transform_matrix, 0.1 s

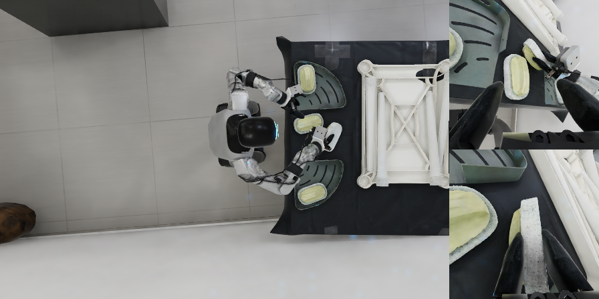R 395 -37 51, 67 41 -62, 74 -42 52, 21. L 264 89 123, 73 -45 -52, 5 -71 70, 77. Camera -5 -26 1987, -4 -2 -100, 99 -9 -4
right matrix: 0.044 0.740 0.672 0.395 0.807 -0.422 0.412 -0.037 0.588 0.524 -0.616 0.051; gripper: 0.021
left matrix: 0.685 0.053 0.727 0.264 0.537 -0.711 -0.454 0.089 0.493 0.701 -0.515 0.123; gripper: 0.077

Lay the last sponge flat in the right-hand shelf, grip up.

right matrix: 0.052 0.732 0.679 0.397 0.807 -0.432 0.402 -0.041 0.588 0.527 -0.613 0.067; gripper: 0.000
left matrix: 0.684 0.053 0.728 0.265 0.537 -0.712 -0.453 0.089 0.494 0.700 -0.515 0.123; gripper: 0.078
